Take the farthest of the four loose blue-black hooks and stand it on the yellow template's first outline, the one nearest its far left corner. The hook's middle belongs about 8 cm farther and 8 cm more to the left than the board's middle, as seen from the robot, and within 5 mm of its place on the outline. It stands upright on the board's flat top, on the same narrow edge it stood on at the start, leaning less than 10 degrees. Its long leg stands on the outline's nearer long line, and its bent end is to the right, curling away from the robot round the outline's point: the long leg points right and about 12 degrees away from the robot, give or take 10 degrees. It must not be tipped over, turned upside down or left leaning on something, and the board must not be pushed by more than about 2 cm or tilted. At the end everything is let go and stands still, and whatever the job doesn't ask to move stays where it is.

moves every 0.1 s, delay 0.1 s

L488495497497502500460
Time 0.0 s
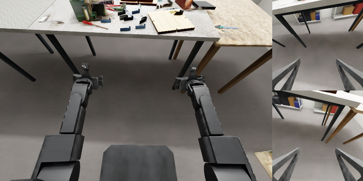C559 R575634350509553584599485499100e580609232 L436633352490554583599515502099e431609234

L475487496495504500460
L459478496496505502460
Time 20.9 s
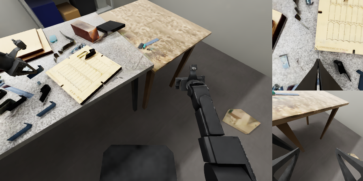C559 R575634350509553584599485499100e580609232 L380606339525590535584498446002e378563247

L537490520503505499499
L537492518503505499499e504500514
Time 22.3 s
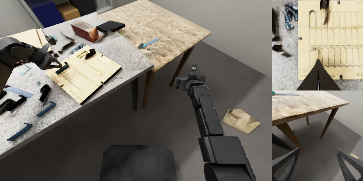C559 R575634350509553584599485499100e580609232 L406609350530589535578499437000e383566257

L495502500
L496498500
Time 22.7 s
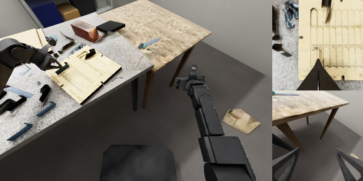C559 R575634350509553584599485499100e580609232 L405610350529589535578499438000e383566257

L497497500
L497497500
L497496501
L497497501
L497496501
L497497500
L497497500
L497496501
L497496501
L497496501
L497497500
L497497500
L498497500
L498497501
L498496501
L498497501
L498497500
L497497500
L498497500
L498497501
L498497501
L497492501
L497488500
L498484501
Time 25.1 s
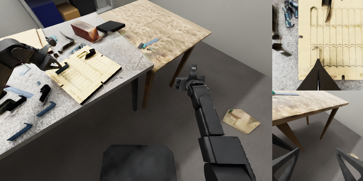C559 R575634350509553584599485499100e580609232 L405610349529590534578499438000e383566257

L498480503
L496481503
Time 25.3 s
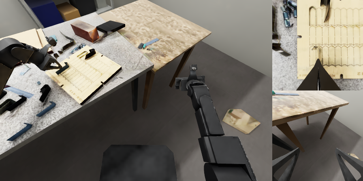C559 R575634350509553584599485499100e580609232 L405609349529590533578498437000e383565257

L495485503
L495489502
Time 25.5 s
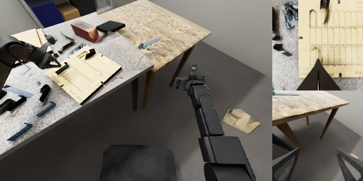C559 R575634350509553584599485499100e580609232 L405608349529590533578498437000e383565257

L496490502
L496490502
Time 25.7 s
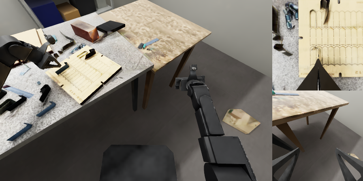C559 R575634350509553584599485499100e580609232 L405608349529590533578498437000e382565257

L496490502
L496490502
L496490502
L496492502
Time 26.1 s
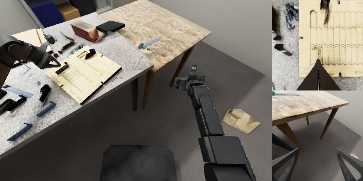C559 R575634350509553584599485499100e580609232 L405607349529590534578498437000e382565257

L498495502
L499497501
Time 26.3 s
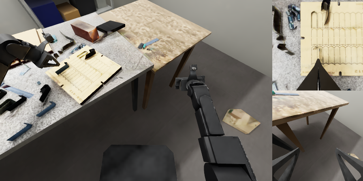C559 R575634350509553584599485499100e580609232 L404606350528589534578499437000e382564257

hold
hold
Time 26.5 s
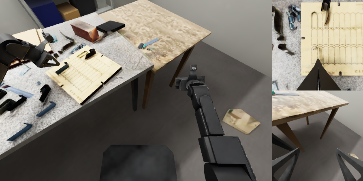C559 R575634350509553584599485499100e580609232 L404606350528589534578499437000e382564257

L499499500500500500532
L499499500500500500532
L499499500500500500525
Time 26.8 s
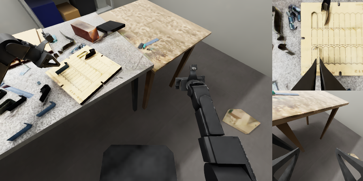C559 R575634350509553584599485499100e580609232 L404606350528589534578499437008e382564257

L499499500500500500506
hold
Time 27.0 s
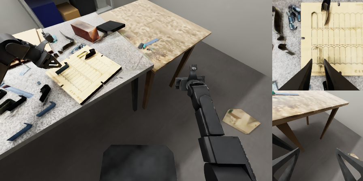C559 R575634350509553584599485499100e580609232 L404605350528589534578499437032e382564257

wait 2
L501501499
L503504498500498500500
L505508498
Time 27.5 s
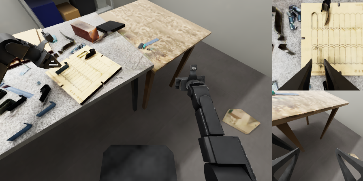C559 R575634350509553584599485499100e580609232 L404605350528589535578499438032e382564257

L505513497
L503514496
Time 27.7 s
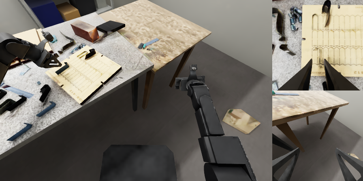C559 R575634350509553584599485499100e580609232 L405605350528589536579500439032e382564257

L503514496
L504515497e500501499
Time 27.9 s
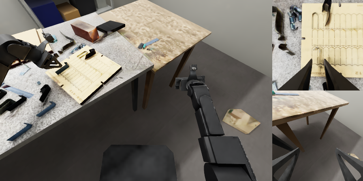C559 R575634350509553584599485499100e580609232 L405606350527589536579501439032e382564257

L504516497e501501500
L502516496
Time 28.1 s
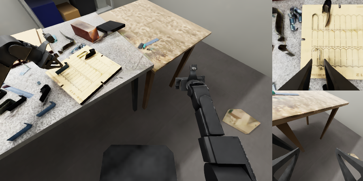C559 R575634350509553584599485499100e580609232 L405606351528588538579501439032e382564256

L499513497
L500515497
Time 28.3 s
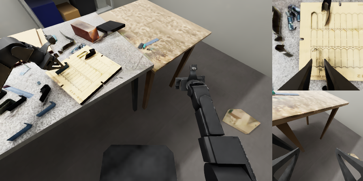C559 R575634350509553584599485499100e580609232 L406608350528588537579500439032e382564257

L502514496
L502513496
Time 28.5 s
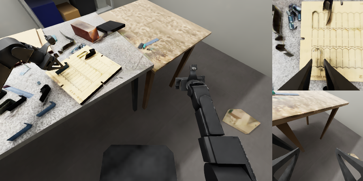C559 R575634350509553584599485499100e580609232 L405609351528588537579501439032e382564257

L502511496
L502512495
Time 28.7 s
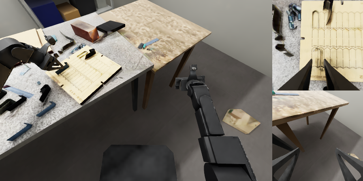C559 R575634350509553584599485499100e580609232 L405609351528588537579501439032e382564257

L503510496
L503511496
L503510496
L503511496
L503510496
L503511496
L503511496
L503511496
L503511496
L503511496
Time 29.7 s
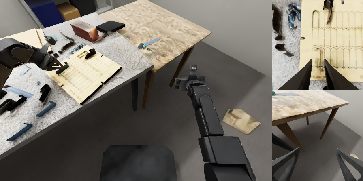C559 R575634350509553584599485499100e580609232 L404609350528589537579501439032e382564257

L504508496
L504505498
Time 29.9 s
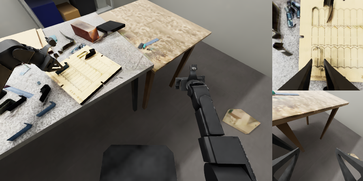C559 R575634350509553584599485499100e580609232 L404611350527589536579500439032e382565256

L503502500
L503502500
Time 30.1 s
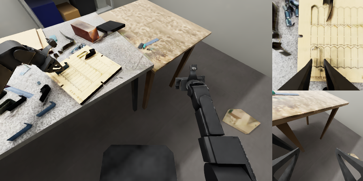C559 R575634350509553584599485499100e580609232 L405611349527589536579500439032e382565256

L503501500
L503501500
L503501500
L503501500
L503501500
L503501500
L502501500
hold
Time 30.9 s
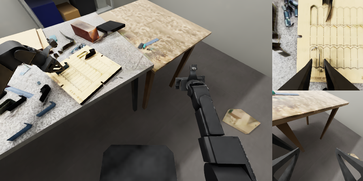C559 R575634350509553584599485499100e580609232 L405612349528589536579500439032e382565256

hold
hold
L500500501500500500468
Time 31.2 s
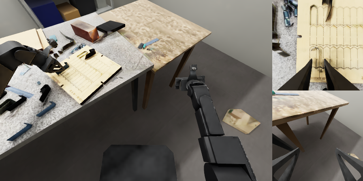C559 R575634350509553584599485499100e580609232 L405612349528589536579500439032e382565256

L500500501500500500468
L500499500500500500483
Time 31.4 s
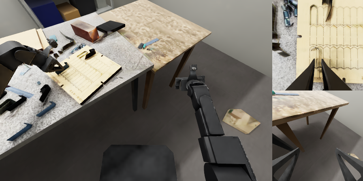C559 R575634350509553584599485499100e580609232 L405612349528589536579500439010e382565256

L500499500
hold
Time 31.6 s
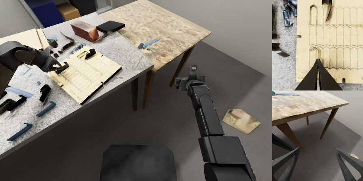C559 R575634350509553584599485499100e580609232 L405612349528589535579500439002e382565256

hold
L500498500
L499496500
L499494501
L499491502
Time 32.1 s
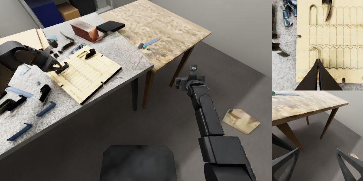C559 R575634350509553584599485499100e580609232 L405612349528589535579500439002e382565256

L498492504
L496493506
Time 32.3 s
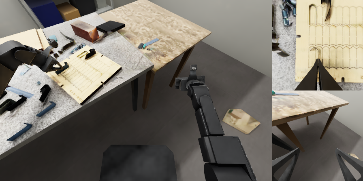C559 R575634350509553584599485499100e580609232 L406612349528590534579499439002e382565256

L496495507
L497498507502500499500
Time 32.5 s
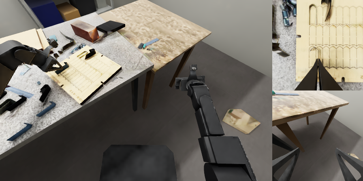C559 R575634350509553584599485499100e580609232 L405612349528590534579499439002e382565257

L498501504
L499502503
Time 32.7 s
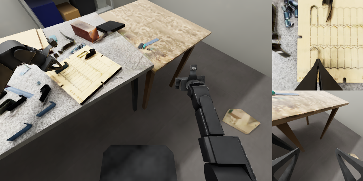C559 R575634350509553584599485499100e580609232 L405612350528589535579499438002e382565257

L499501502
L499500502
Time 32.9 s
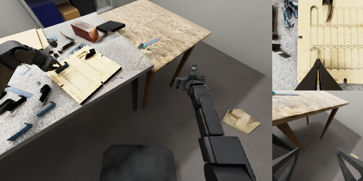C559 R575634350509553584599485499100e580609232 L405612350529589536579500438002e383565257

L499500502
L499500502
L499500502
L499500502
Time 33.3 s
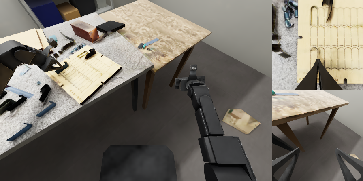C559 R575634350509553584599485499100e580609232 L405612350529589536579500438002e383565257

hold
hold
